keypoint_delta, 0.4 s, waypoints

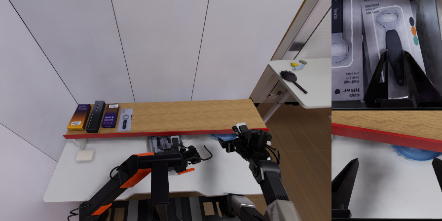R 290 635 365, -16 57 81, 98 -1 20, 92. L 38 793 383, -8 68 73, 99 -2 13, 19. Camera 840, -1 77 64, 100 1 0

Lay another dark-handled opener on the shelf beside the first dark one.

R500500500496500499504500501 L500458501482502497520501502
